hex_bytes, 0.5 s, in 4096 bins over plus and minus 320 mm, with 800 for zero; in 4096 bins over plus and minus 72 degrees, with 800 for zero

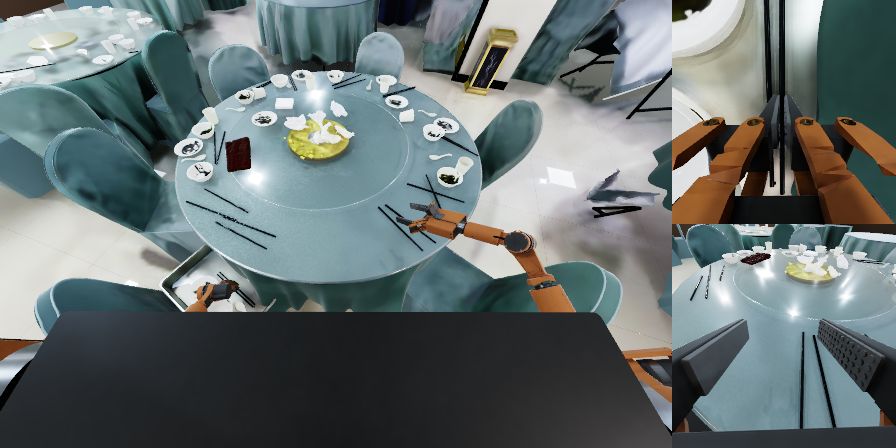R 243 646 462, -62 49 62, 70 -2 71, 71. L -477 1105 334, -7 94 34, 59 -24 77, 5. Base. Camera 823, 1 84 54, 100 -1 0

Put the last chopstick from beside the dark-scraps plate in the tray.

800800800800800800000805805801800800804C36800800800
